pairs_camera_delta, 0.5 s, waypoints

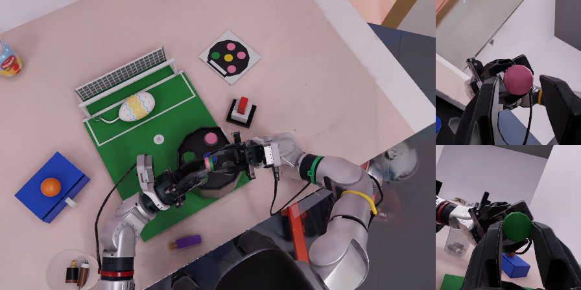R -5 35 751, -82 18 -53, -17 -98 -7, 26. L -31 44 748, 81 -56 -17, 15 47 -87, 35. Camera 915, 0 -32 -95

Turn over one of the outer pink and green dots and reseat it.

R: position x=+4 y=-4 z=-3 rotation rx=+1.7 ry=+7.9 rz=-2.4 grip=-26 | L: position x=-46 y=+31 z=+10 rotation rx=-0.3 ry=+0.6 rz=-0.1 grip=+2
